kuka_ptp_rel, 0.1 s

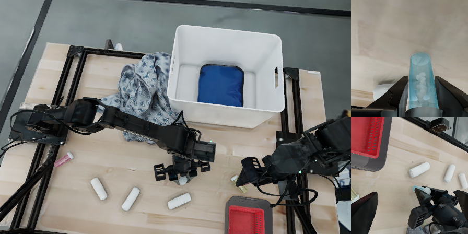R joints 31 56 50 -45 -6 -75, -145 -225 217, -39 51 -77, -14 79 60, 77. L joints -4 143 117 -52 28 -118, -142 -54 36, -47 -12 -87, 29 -96 -2, 25. Camera -230 -25 873, 36 3 -93, 11 -99 2

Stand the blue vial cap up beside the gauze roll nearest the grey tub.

R: GRIP(77.9)
L: PTP_REL {A1 -0.03, A2 -0.07, A3 -0.09, A4 0.09, A5 -0.12, A6 -0.02}
L: GRIP(18.8)
